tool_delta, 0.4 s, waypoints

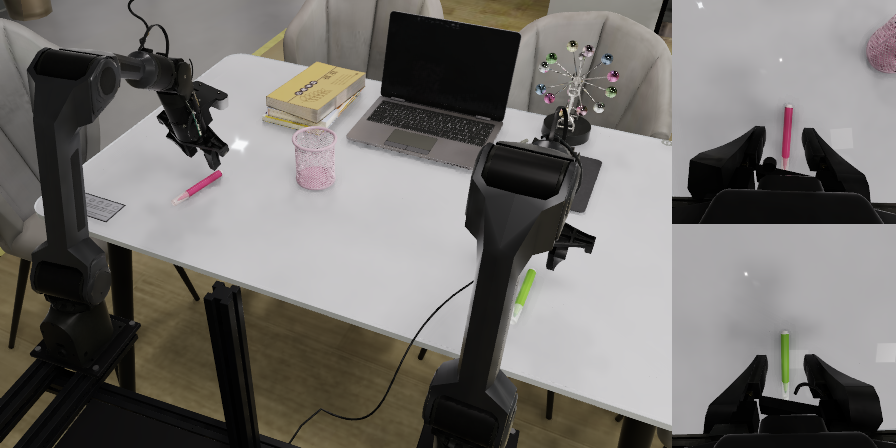R 311 719 805, 11 97 22, 90 0 -44, 42. L -260 722 1098, 10 95 31, 81 10 -58, 43. Camera 789, 0 63 78, 100 0 0

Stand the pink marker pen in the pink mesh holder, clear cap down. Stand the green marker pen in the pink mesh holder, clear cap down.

R495502551499459501501 L501507553486460499499
